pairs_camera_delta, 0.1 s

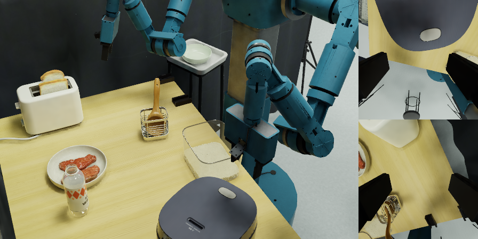R -284 -259 1804, -19 85 49, 6 -48 87, 72. L 175 120 1212, 0 77 64, -64 -49 59, 72. Base. Head -3 53. Camera 1170, 0 -78 -62

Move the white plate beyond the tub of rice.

R: position x=-1 y=+1 z=+1 rotation rx=+0.4 ry=+1.5 rz=+0.8 | L: position x=-3 y=+2 z=+2 rotation rx=-0.4 ry=-1.1 rz=+0.0
